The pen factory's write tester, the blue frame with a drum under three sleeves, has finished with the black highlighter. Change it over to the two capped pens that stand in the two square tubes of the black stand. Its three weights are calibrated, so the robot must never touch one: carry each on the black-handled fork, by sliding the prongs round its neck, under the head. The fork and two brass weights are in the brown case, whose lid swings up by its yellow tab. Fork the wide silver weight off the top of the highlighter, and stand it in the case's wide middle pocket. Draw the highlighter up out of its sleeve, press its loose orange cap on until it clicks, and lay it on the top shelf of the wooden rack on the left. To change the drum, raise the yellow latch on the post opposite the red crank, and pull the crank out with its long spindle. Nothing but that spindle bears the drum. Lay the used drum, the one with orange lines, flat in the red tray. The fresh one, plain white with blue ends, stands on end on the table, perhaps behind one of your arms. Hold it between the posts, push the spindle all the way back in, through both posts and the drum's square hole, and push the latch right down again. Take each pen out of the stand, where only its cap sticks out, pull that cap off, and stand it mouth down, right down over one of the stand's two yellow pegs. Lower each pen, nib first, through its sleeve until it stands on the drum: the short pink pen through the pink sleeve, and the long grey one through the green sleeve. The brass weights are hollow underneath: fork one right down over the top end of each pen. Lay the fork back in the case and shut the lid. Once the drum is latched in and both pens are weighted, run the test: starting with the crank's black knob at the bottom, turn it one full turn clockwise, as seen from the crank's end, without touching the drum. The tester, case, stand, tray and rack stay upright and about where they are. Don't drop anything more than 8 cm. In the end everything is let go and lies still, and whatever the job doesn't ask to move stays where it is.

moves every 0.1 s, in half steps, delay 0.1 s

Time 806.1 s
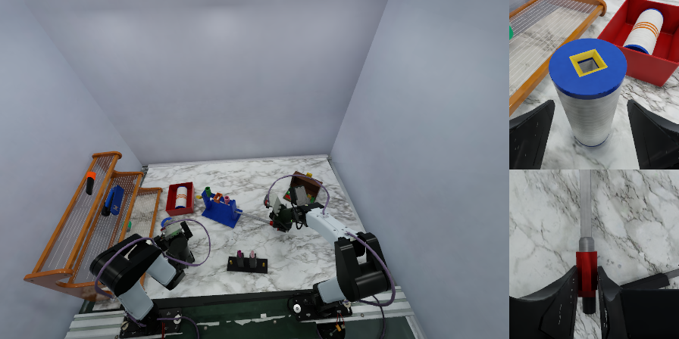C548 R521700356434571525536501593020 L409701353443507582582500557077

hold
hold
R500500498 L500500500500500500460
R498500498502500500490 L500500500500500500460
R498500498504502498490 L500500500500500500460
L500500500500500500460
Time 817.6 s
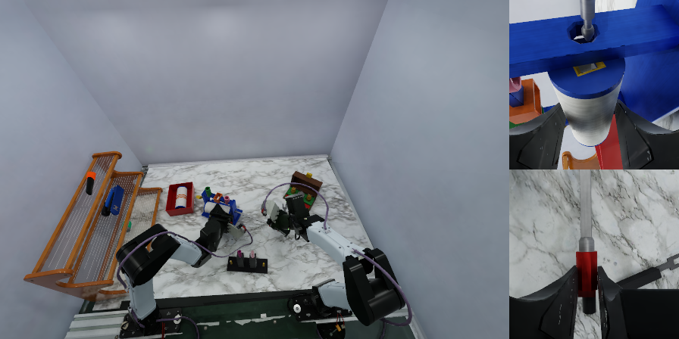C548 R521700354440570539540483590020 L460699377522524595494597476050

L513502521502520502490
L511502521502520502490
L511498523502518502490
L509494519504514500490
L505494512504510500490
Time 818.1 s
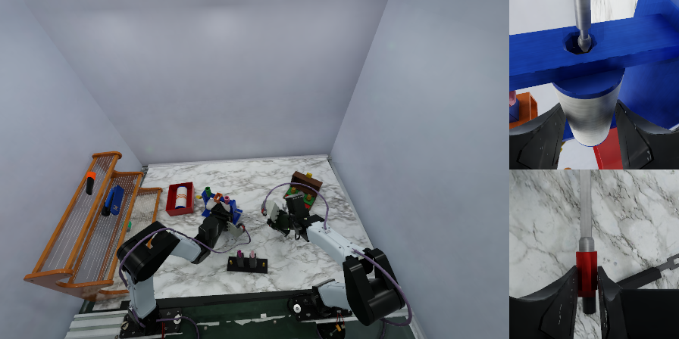C548 R521700354440570539540483590020 L461700380528525592492597476050

L502498508502508502490
L502498506502508502490
L502498506502506502490
L502498504502506502490
L502498504502506502490
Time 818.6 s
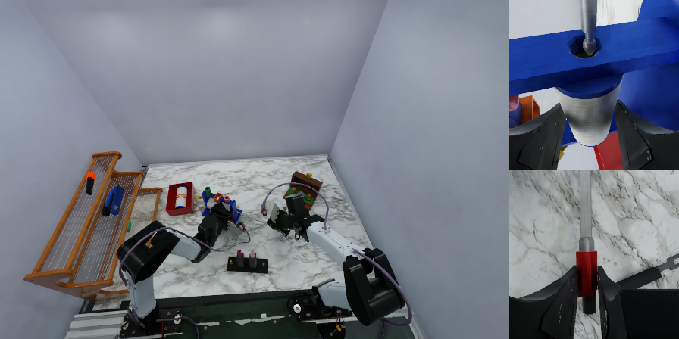C548 R521700354440570539540483590020 L462699381530525592492597476050

L500498506502506502490
L502498504502506502490
L502498504502506502490
L502498504502506502490
L500498504502506500490
L500498504502506502490
L502498504
L500498504
hold
L500498504
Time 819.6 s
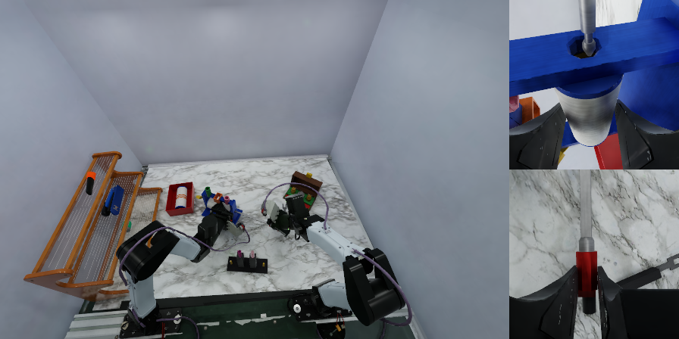C548 R521700354440570539540483590020 L462699381531525592491597476050

L500498504
L500498504
hold
hold
hold
hold
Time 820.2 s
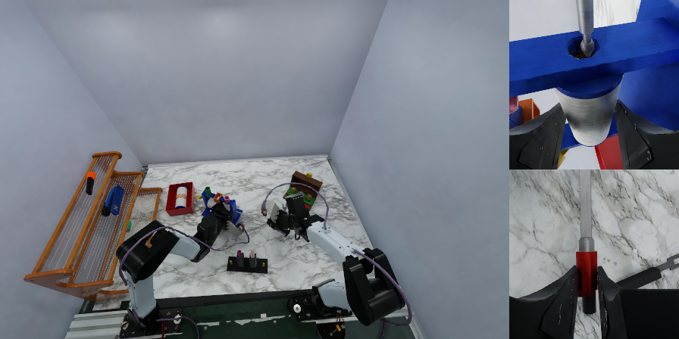C548 R521700354440570539540483590020 L462700381532526591490597476050

L498496502
L498496500
hold
hold
hold
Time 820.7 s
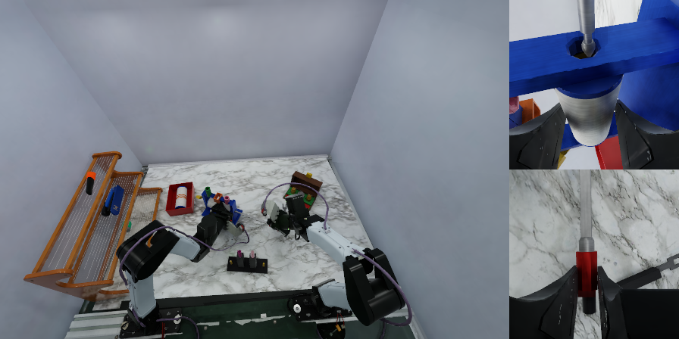C548 R521700354440570539540483590020 L462699381533525591490597477050

hold
R494502502
R488502501
R478502505
R473502512
R469502518
R465502522
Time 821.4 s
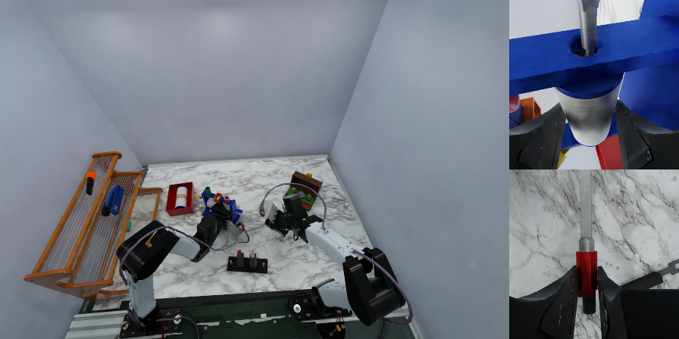C548 R518700354440570539539483590020 L461699381532525592490597477050

R461500524 L504502498
R459496524500502502490 L506500496
R465496520 L504500498
R469494518 L506500498
R471492518 L504500498
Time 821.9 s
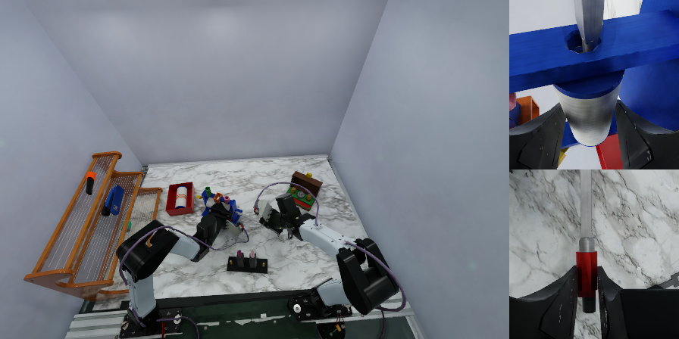C548 R514701356440570539540484590020 L461699382531525592490597477050

R467492522 L506498498
R471492520 L504498498
R475494519 L504500498
R475494517
R473496518 L504500498
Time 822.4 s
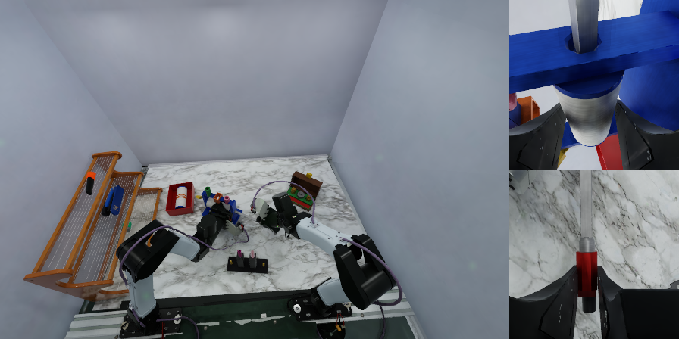C548 R510701357440570539540484590020 L461699382531525592490597477050

R473494518 L504500498
R479496517 L504500498
R485496513
R487496511
R487496511
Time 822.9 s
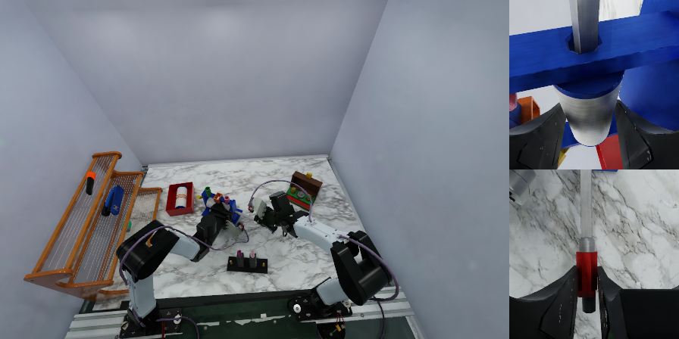C548 R508701358440570539540484590020 L461699382531525592490597477050

R487496511
R487496511
R489496511
R489496511
R489496511
R491494510
R491494510
R494494508
R494496508
R494494508
R494494508
R494494508
R494496508
R494494508
R494496508
R494494508
R494494508
R494496508
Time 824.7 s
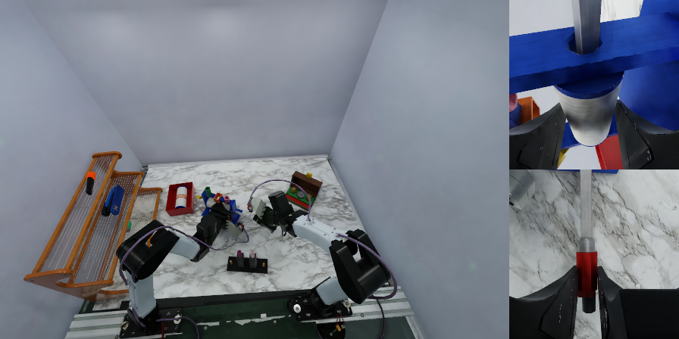C548 R507701359440570539540484590020 L461699382532525592490597477050

R494496508
R494494506
R494496506
R483494511
R471494516
R459494522
R455494521
R455494521
R455494519
R453494519
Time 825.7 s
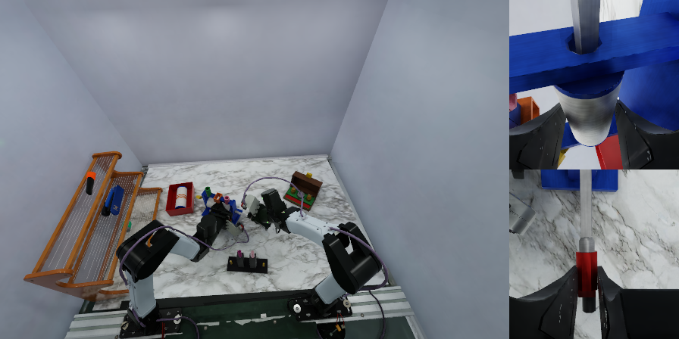C548 R501701362441570539540483590020 L461699382532525592490597477050

R453494519
R451494521
R451494519
R453494519
R457494515
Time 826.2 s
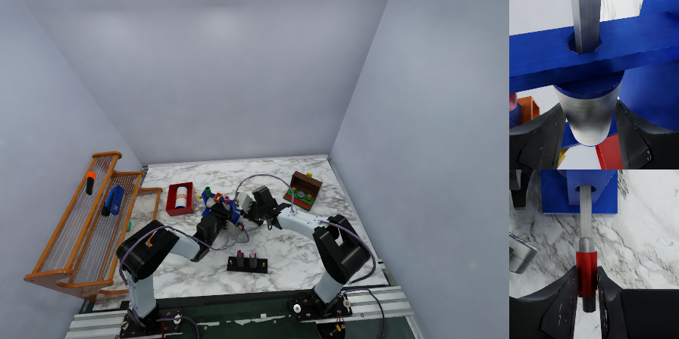C548 R494700365441571540540483590020 L461699382531525592490597477050

R461494514
R471494510
R473496508
R473496508
R469494510
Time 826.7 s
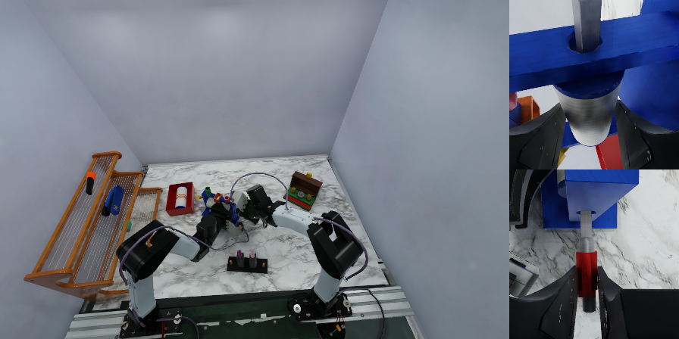C548 R490700367441571540540483590020 L461699382531525592490597477050

R467494510
R469496508
R478496507
R480496505
R482496505
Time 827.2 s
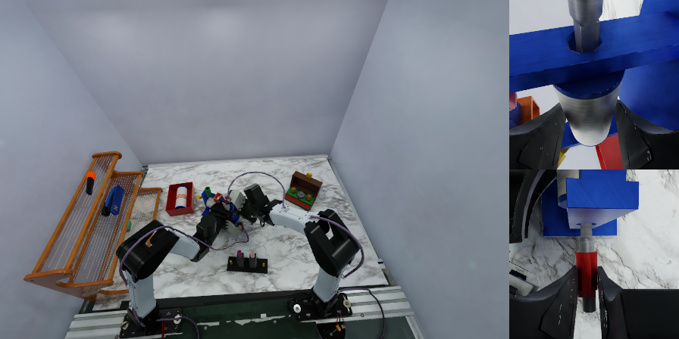C548 R488700368442571540540482590020 L461699382532525592490597477050

R482496505
R482496505
R482496505
R482496505
R482496503
R486496503
R492498500
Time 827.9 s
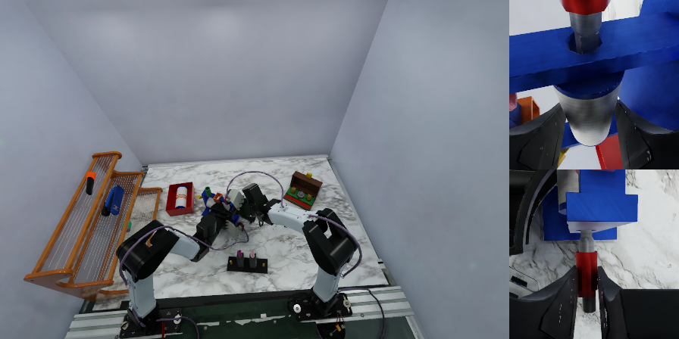C548 R486700368442571540540483590020 L461699382532525592490597477050

R492498500
R496498500500500502490 L500500500500500500515
R500500500500500500490 L500502498500500500515
L498498500500498500514
L496498500500498500500
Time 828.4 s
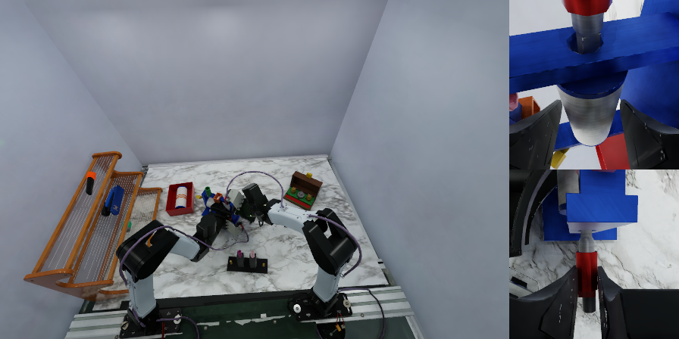C548 R486700368442571540540483590020 L461699382532525592490597477062

L485496477500496500500
L477496455498496502500
L468492432494496504500
L467484422490496503500
L464466426482494501500
L460462429470490498500
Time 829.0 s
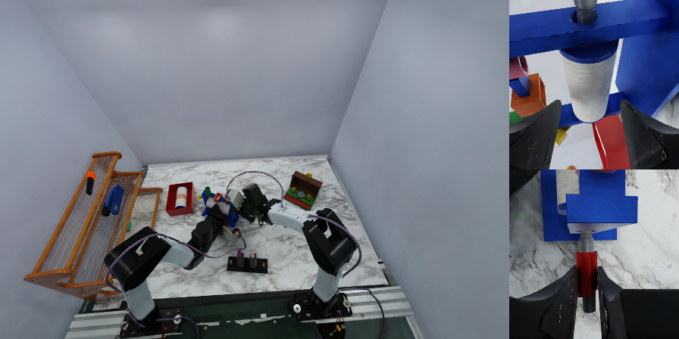C548 R486700368442571540540483590020 L459696373533525591490597476063

L455460443465486488500
L453466451461484478500
L452486461458482473500
L452492469458480471500
L453482479460478470500
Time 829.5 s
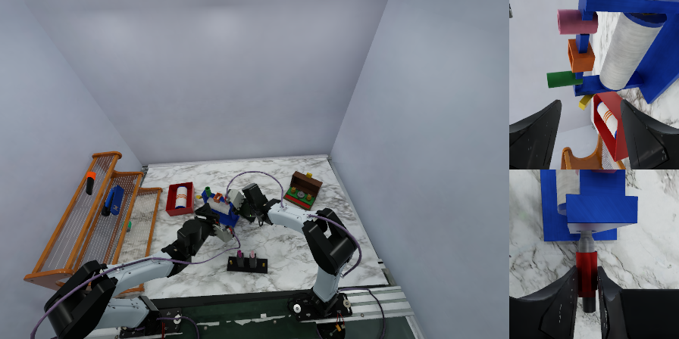C548 R486700368442571540540483590020 L453680363533530590510593465063

L451474483462478468500
L453480485460478466500
L455490483456478463500
R498500500492500504490 L459502486452478463500
R494500502486500505490 L463506490450478463500
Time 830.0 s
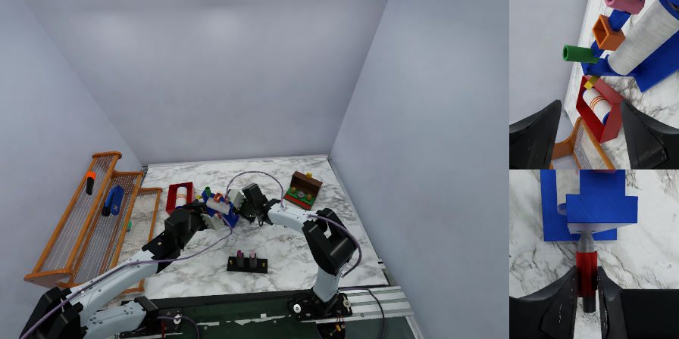C548 R486700368442571540540483590020 L447671363529535589534583456063

R492500502479500509490 L466506496452478463500
R492500500473500510490 L470506498452478461500
R496500500475500511490 L476512507452476461500
R494500500479500509490 L479520511450476461500
R492502502486500507490 L483526517450476461500
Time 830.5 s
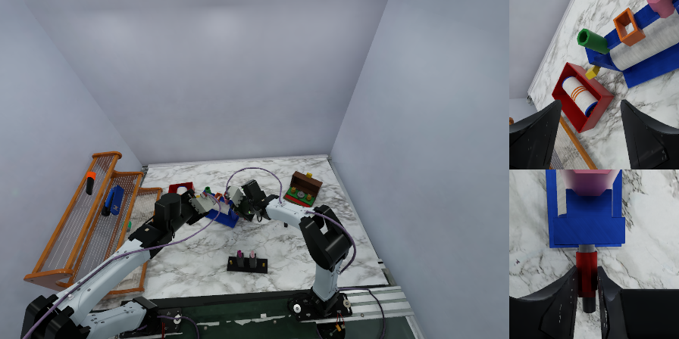C548 R484700369439572533541493591020 L441667366528545585559562448063

R488502505490500505490 L483524521452476461500
R484502507490498505490 L486520525454474461500
R481502509492498506490 L488518529454474461500
R492502504494500504490 L490516531456474459500
L488518531456472459500
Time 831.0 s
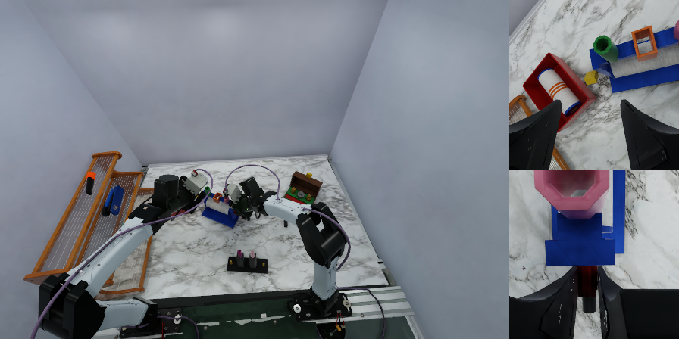C548 R481700370437572530541498591020 L439667374528556578579534448063

L490524527456474461500
L493526524460476466500
L495528516464482472500
L496532506471488480500
L498532498479492489500
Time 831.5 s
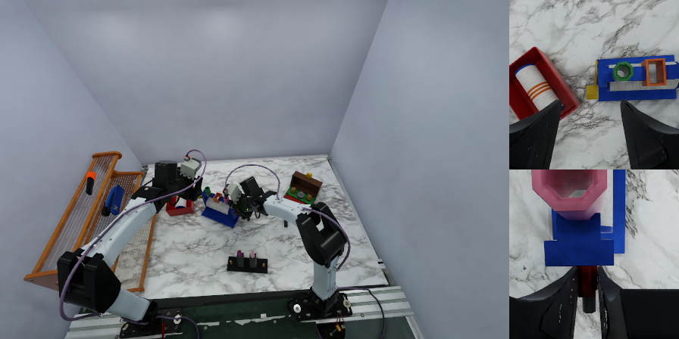C548 R481700370437572530541499591020 L438668382529563572590508457063

L498532496484496493500
L496530498488496497500
L496534500488498497500
L496538502488498499500
L496536504490498499500
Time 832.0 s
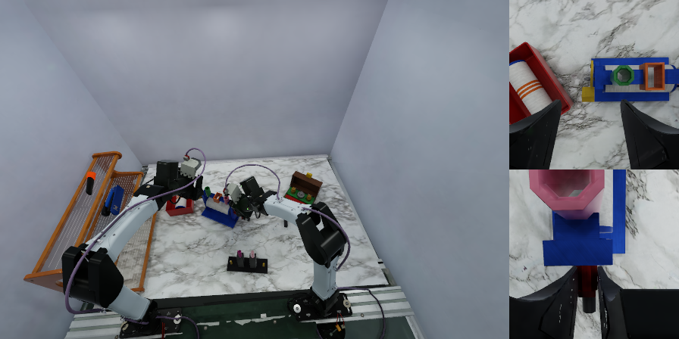C548 R481700370437572529541499591020 L439670383530564570591502459063

L494532502490498499500
L494526498492500500500
L492524496492500502500
L492524496492500502500
L492524494492500502500
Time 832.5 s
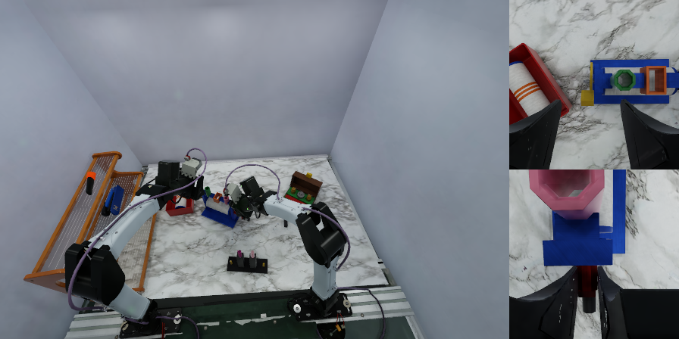C548 R481700370437572529541499591020 L439672384531564570591501459063

L492524494492500502500
L492524494492500502500
L492526494490500501500
L492526494490500501500
L492526494490500501500
L490524493492498502500
L490522491492498502500
L490520491492498502500
L492520492492500502500
L492520492492500502500
L492520492492500502500
L492520492492498502500
L492520492492498502500
L492518492492498502500
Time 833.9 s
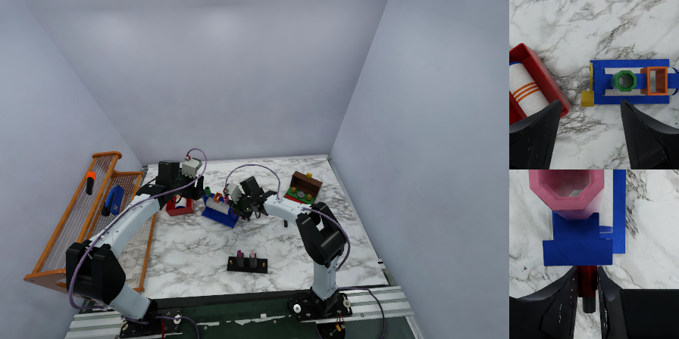C548 R481700370437572529541499591020 L439672384531565570591500459063

L492518492494500502500
L492518492494500502500
L492518492494500502500
L494516492494500502500
L496514492494500502500
L496512492494500502500
L496512494494500502500
L496512494
L496512494
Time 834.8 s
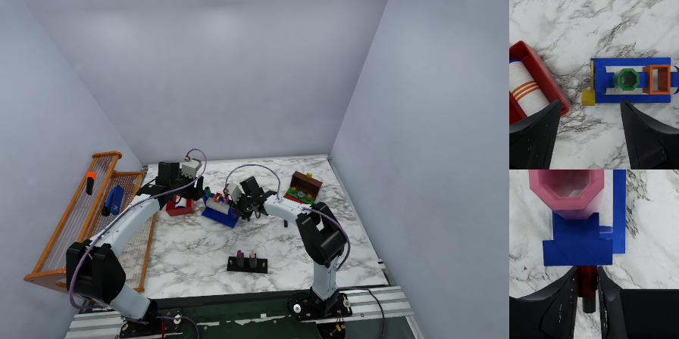C548 R481700370437572529541499591020 L439673384531565569591500459063

L496510494
L496508494
L496508494
L496508494
L498506496
L498506496
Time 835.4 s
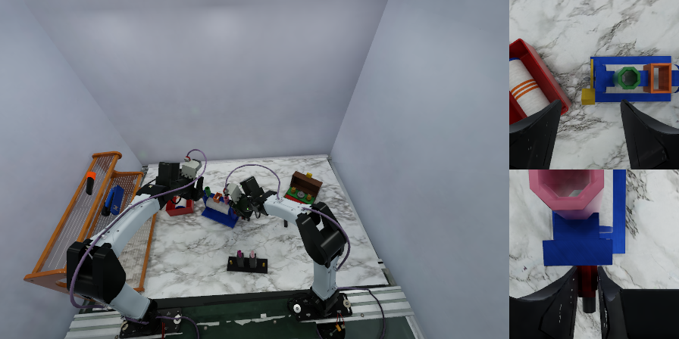C548 R481700370437572529541499591020 L438674383531566568591500459063

L498506496
L498506496
L498506496
L498506496
L498506496
L498506496
L498506496
L498504498
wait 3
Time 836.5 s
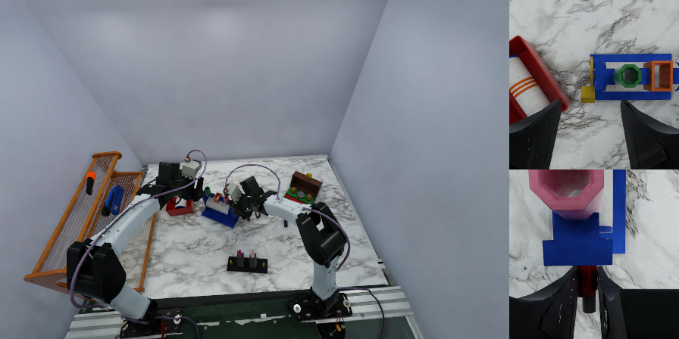C548 R481700370437572529541499591020 L438675383530567567591499459063

hold
hold
R502500502500500500535 L500498500502500500460
R506498502500500500535 L500498500500500500460
R506500502500500500532 L500498500500500500460
R512500503 L500498500500500500475
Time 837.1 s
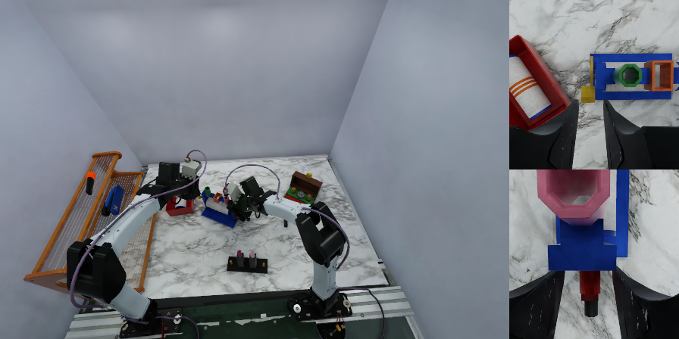C548 R480700370435571528540501592053 L438675383530567567591499459023

R520506499500504492500 L501508510502500500479
R524510495497504490500 L503518520502500500492
R533494490497502488500 L502530526
R541478484495502488500 L504534530
R549460483495502486500 L499532518
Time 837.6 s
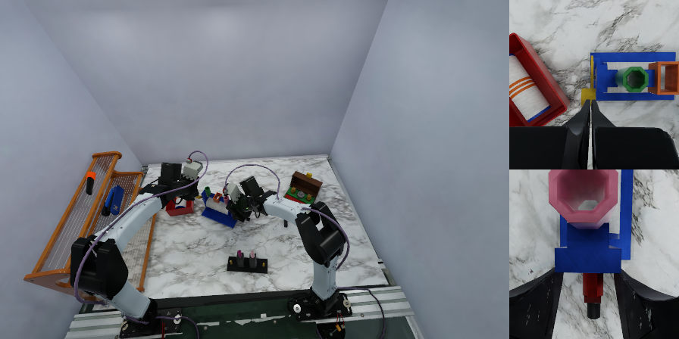C548 R479699369434570526539503592054 L438679384530569566591499460000

R555444483497502488500 L496526506508500500500
R571422488501510488500 L492526492508500500500
R583408493503518488500 L489520485508500500500
R578426495503518486500 L493504490510500499500
R574436476505530484500 L492492492512502499500
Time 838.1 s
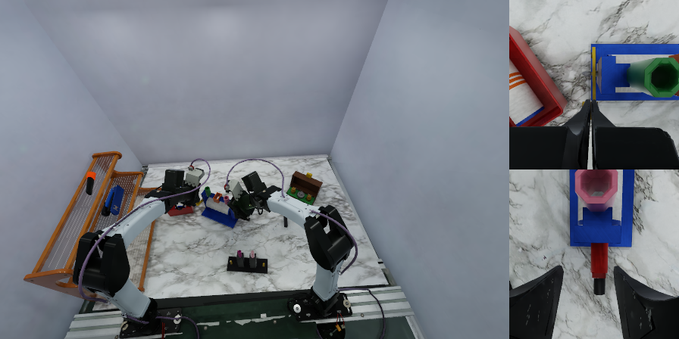C548 R483689367434571525540505592054 L437689382529572563592498460000

R573448452507542482500 L494484496516502497500
R567468450505540482500 L496480496514502499500
R564476432503542482500 L496488496512500499500
R564488430503544480500 L496492498512500499500
R566508432499542478500 L498494498512500499500
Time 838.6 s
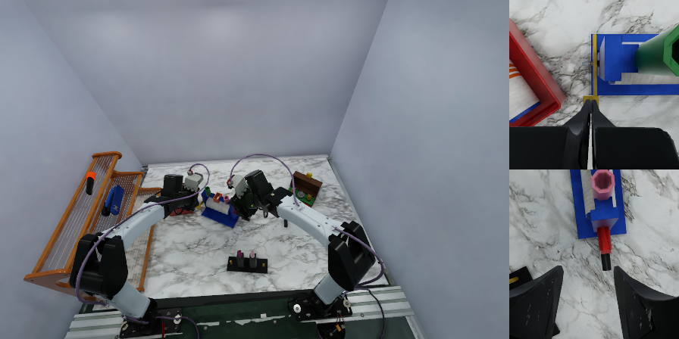C548 R486676360437568538552501585054 L436693380530571564592498460000

R567504424499542478500 L496496498512500499500
R566494428503544478500 L498496500512502499500
R568498438503544478500 L498500500510502499500
R572500432503548476500 L496512492502500502500
R582504435504556474500 L495522484494500504500
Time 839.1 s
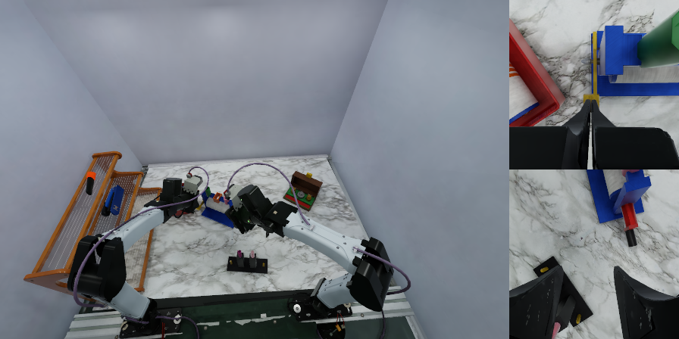C548 R486669343443568546564501577054 L435694380531568567591498459000

R585512445502554472500 L493528478492500506500
R590508441504558472500 L492538469486500505500
R595502446506562472500 L488550461482498507500
R591496455510558475500 L488554459478498507500
R589490453517556485500 L488554459480498507500
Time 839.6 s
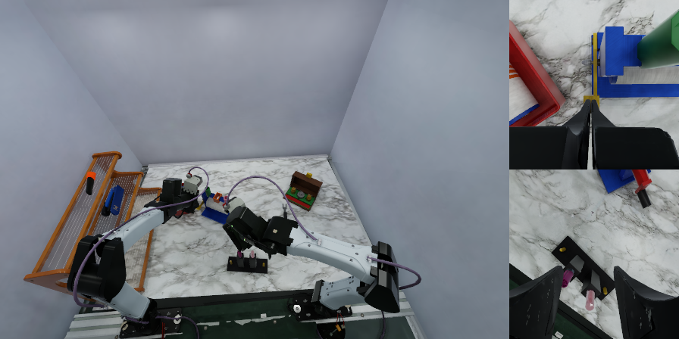C548 R489670328457573553577499564054 L435694380531568567591499459000

R591488457526558494500 L488554459478498507500
R586492463528552496500 L488554459478498507500
R588512467536548502500 L488554459478498507500
R592536475542546506500 L488554459478498507500
R590552475549542511500 L488528459484498507500
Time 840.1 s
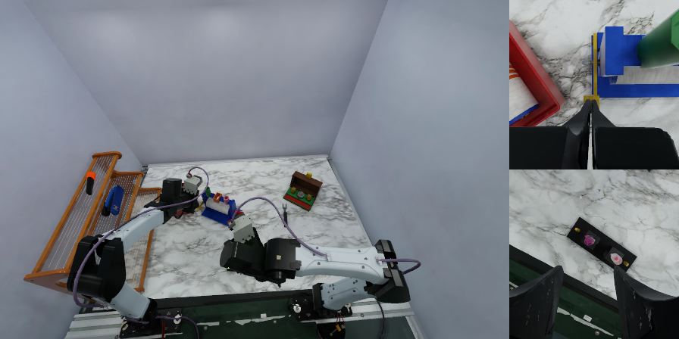C548 R492668312462569562587503550054 L435694380531567567591499459000

R579544483553538517500 L486506461486500505500
R567522512549534515500 L486502461488500505500
R555508547543532511500 L486486463490500505500
R544502571540526502500 L488472469496500504500
R540504574536520496500 L491460477
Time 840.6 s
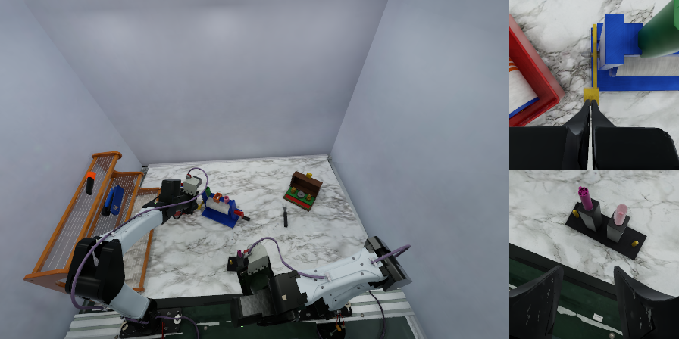C548 R497678301463558573591508540054 L434695377530570565591498459000

R536502570534516496500 L493450488506500500500
R534494560532512494500 L496446498510500501500
R537490552531510490500 L498440506514500499500
R539488548531508488500 L500440508514500499500
R545492547531510484500 L499438510516500499500
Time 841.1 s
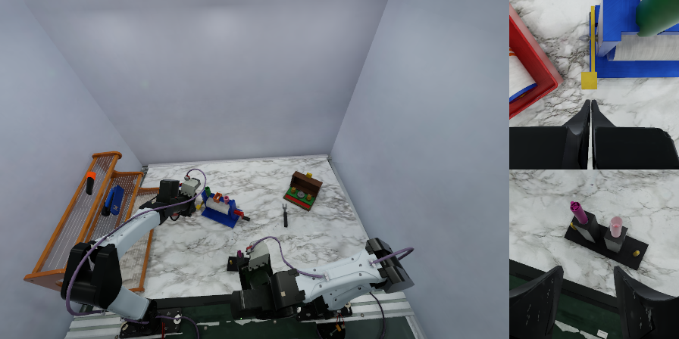C548 R495679305463554576592513536054 L433694374530573562591497460000

R547492545531510484500 L501434512516500499500
R549494545529510482500 L501430514518500499500
R549494545529510482500 L501432516516500499500
R549494545529510482500 L501438516516500499500
R549494545529510482500 L501444514514500499500
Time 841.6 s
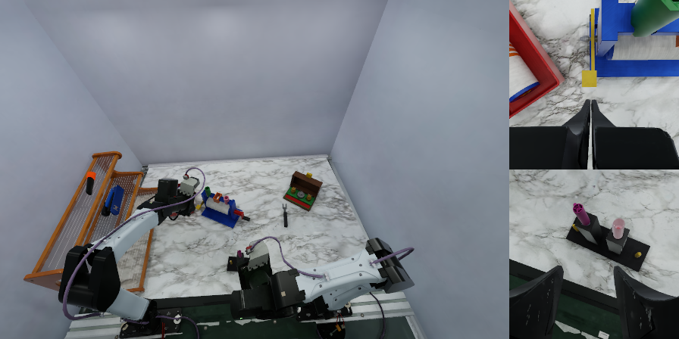C548 R495679305462554576592513536054 L433691373530572563591498460000

R549494545529510482500 L501448512514500499500
R549494545529510482500 L501448512514500499500
R549494545529510482500 L501448514514500499500
R549494545529510482500 L501448514516500499500
R549494545529510482500 L501446514516500499500
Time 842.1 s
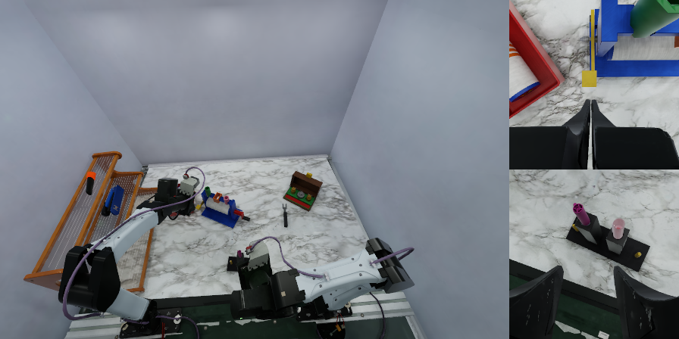C548 R495679306463553576592513537054 L433691373530572563591498460000

R546492541527510484500 L501446514516500499500
R536490534525508487500 L501448514516500499500
R525486526521508491500 L501448514514500499500
R519488521516506495500 L501450514514500499500
R517488519514506497500 L501450514514500499500
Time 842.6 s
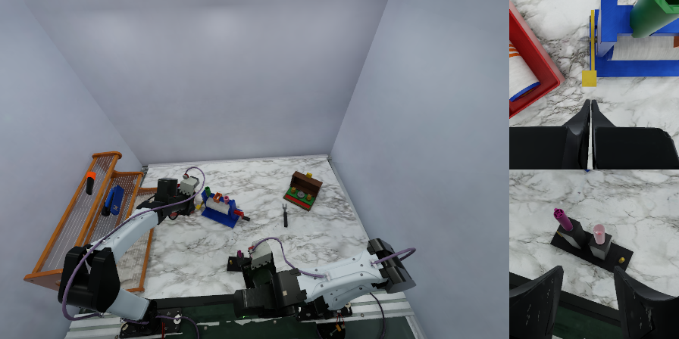C548 R499680309467550580593505536054 L433690373530572563591498460000

R513490519514506497500 L501450516514500499500
R513488517512506497500 L501450516516500499500
R513490517512506497500 L501448516516500499500
R513490517512506497500 L501450514514500499500
R511490517512506497500 L501450514514500499500
R511490517512506497500 L501450516516500499500
R511490517512504497500 L501450516516500499500
R511490517512504497500 L501450514514500499500
R511490517512504497500 L501450514514500499500
R509488515512506499500 L501450514516500499500
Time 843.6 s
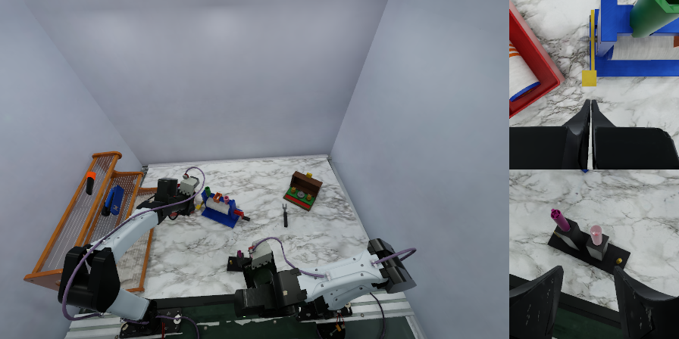C548 R500680309467550580593504536054 L433690373530572563591498460000

R509490515512506499500 L501448516516500499500
R509490515512506501500 L501450514514500499500
R509490515512506499500 L501450514514500499500
R509490517512506499500 L501450516514500499500
R509488517512506499500 L501450514514500499500
R509488517512506501500 L501450514514500499500
R509488515512506501500 L501450516514500499500
R509488515512506501500 L501450514514500499500
R509490515512506501500 L501450516516500499500
R509490517512506501500 L501450514514500499500
R509490517512506501500 L501450514514500499500
R509488517512506501500 L501450514514500499500
R507486514512506501500 L501450514514500499500
R507486514512506501500 L501450514516500499500
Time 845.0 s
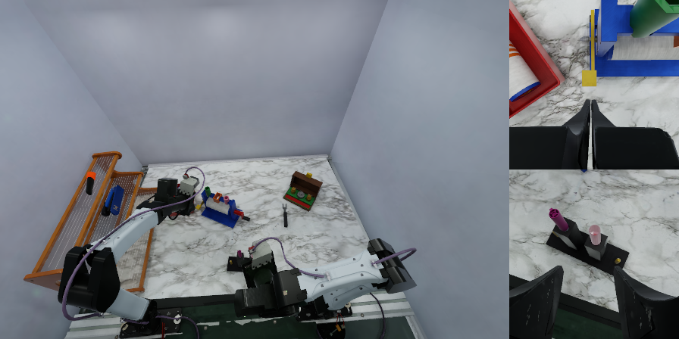C548 R500680309468550580593503536054 L433690373530572563591498460000

R507486514512506501500 L501452514514500499500
R509486517512506501500 L499466510510500499500
R509486517512506501500 L499480510506500500500
R507488514510506501500 L500488506
R507490512510506501500 L500490506
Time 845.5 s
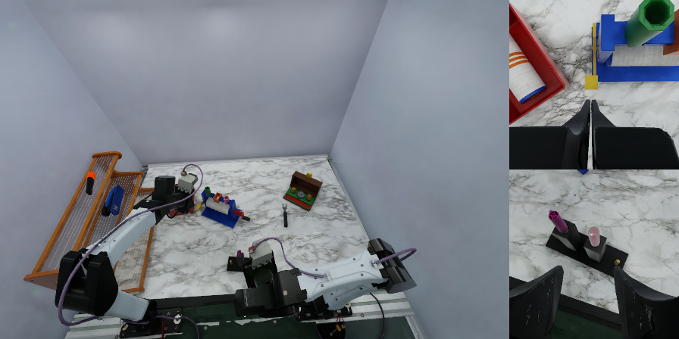C548 R500680309468549581593503535054 L433685374530569566591499460000

R507490512508506500500 L500490506
R507490510508504500500 L500492504
R507492510508504500500 L500492504
R505490510508504500500 L500492504
R507492510508504500500 L502492504
R507492510508504500500 L500492504
R505490510508504500500 L502492504
R507490510508504500500 L500492504
R507490510508504500500 L500492504
R507492510508504500500 L500492504
R507492510508506500500 L500492504
R503496520508506500482 L504480494501498486540
R500500530510506501482 L509470485498494472540
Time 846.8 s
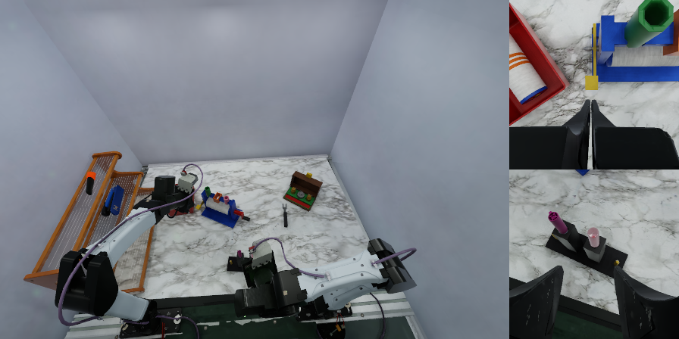C548 R500679310468549581594503535052 L433685375530568566591499459003

R496504538510506501487 L514458473495492458538
R492504538508504500500 L518456465491490449507
R486502533508502504500 L525462457485492445500
R482502529506500504500 L529472454481492443500
R480506527504498504500 L531482448477494443500
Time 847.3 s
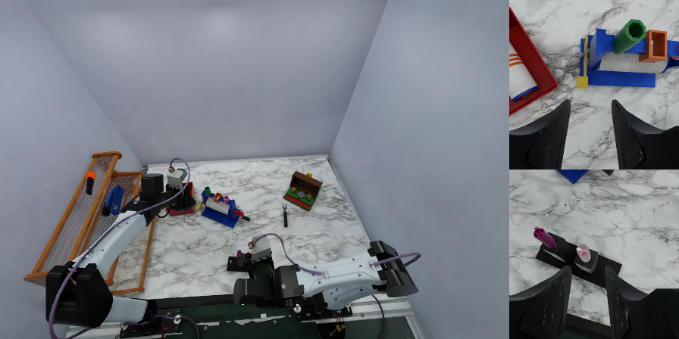C548 R501682316472547584595500532036 L433675372541560569591480464043

R478506525 L529488446475494442500
R479504517502496506500 L529490444476494440500
R482500507500496506500 L529486448476494440500
R486498499500496504500 L529484450478494441500
R488496497 L531476456481494441500
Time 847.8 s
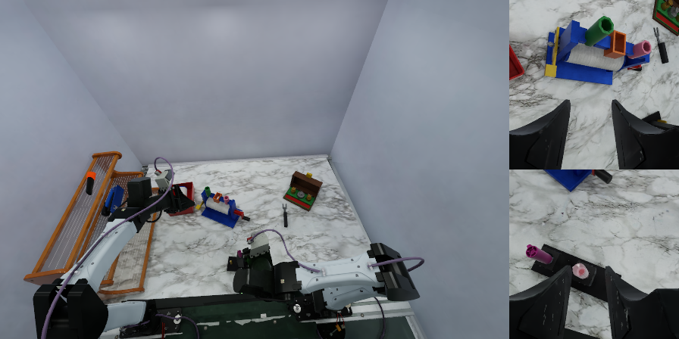C548 R500683320472546585595499531036 L436668365554551567582450472043

R490496497 L529474458483494441500
R490496499 L529472458483494441500
R490496499 L526470460483494441500
R490496497 L526470462483494441500
R490496499 L524470463483494441500
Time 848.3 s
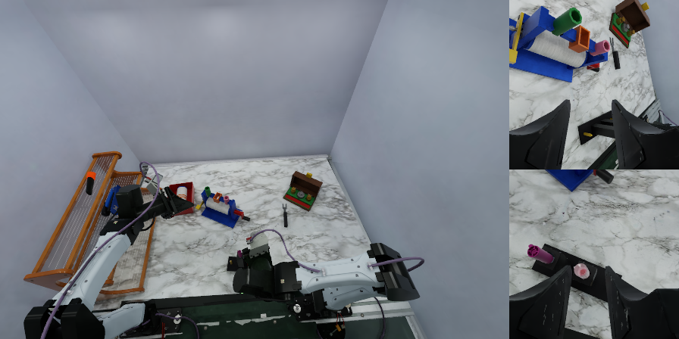C548 R499683320472546584595499532036 L439661358564536568563425481043

R490496499 L522470463483494441500
R490496499 L522468465483494441500
R490496499 L520468465483494441500
R490496499 L520466467483494441500
R492498500 L516466467483492441500
